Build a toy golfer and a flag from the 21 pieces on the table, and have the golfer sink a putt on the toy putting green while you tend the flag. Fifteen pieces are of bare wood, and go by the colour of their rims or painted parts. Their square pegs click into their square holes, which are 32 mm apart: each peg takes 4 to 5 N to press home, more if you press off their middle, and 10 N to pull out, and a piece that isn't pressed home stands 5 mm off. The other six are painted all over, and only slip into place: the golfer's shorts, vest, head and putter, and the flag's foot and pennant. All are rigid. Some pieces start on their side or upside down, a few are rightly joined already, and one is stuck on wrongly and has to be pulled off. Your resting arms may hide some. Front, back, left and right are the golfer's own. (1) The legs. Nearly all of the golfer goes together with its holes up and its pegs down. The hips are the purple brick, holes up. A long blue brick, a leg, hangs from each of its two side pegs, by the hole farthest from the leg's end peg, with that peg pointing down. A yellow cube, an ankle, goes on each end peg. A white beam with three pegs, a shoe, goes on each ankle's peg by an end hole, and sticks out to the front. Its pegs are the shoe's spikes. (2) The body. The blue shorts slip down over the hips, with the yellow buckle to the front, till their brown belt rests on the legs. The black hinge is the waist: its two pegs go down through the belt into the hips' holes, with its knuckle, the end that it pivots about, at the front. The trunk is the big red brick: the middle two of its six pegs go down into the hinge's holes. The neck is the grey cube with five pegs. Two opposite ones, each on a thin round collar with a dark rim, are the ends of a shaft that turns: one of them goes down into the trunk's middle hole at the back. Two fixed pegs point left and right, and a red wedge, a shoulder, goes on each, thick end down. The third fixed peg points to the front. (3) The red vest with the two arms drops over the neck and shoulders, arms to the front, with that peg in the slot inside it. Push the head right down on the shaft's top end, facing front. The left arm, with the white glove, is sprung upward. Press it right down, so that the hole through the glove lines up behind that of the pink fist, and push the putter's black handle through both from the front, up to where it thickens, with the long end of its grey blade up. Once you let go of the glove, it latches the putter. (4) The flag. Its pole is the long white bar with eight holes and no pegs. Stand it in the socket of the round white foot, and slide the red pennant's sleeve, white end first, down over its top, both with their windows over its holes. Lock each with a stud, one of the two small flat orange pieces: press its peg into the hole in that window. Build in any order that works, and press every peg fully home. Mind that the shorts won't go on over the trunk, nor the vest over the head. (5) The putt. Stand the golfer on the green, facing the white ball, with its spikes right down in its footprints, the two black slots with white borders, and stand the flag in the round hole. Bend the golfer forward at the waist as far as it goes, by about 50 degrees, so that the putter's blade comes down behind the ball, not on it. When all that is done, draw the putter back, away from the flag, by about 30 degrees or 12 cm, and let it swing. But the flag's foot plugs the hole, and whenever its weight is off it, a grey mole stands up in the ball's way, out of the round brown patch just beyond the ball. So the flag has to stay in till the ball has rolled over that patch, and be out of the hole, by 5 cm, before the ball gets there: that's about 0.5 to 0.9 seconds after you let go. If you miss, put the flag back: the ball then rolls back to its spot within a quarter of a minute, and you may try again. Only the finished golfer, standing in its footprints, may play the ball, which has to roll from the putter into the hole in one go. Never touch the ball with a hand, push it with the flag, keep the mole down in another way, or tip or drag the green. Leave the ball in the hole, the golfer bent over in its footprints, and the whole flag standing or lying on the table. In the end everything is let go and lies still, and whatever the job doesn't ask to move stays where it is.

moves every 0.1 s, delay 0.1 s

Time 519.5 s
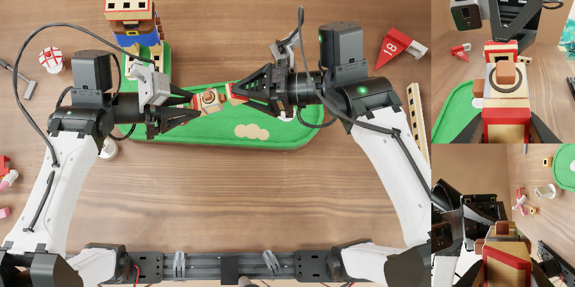C573 R508652321405532506531595491031 L492656318598518512514489402031

L499504503498498502490
L499503503
L499503503
L499503503
L499503503
L499502503
